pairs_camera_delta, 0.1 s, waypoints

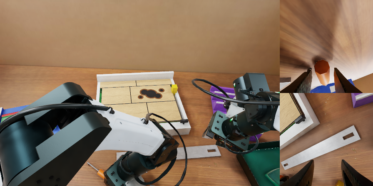R 214 132 556, -22 43 88, 86 51 -3, 45. L -84 254 556, -55 55 63, -54 34 -77, 33. Camera 590, 3 -72 -69

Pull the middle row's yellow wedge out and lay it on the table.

R: position x=+5 y=-54 z=+49 rotation rx=+11.0 ry=+1.6 rz=-8.8 grip=+1 | L: position x=+0 y=-1 z=+0 rotation rx=+0.2 ry=-0.1 rz=+0.0 grip=-1
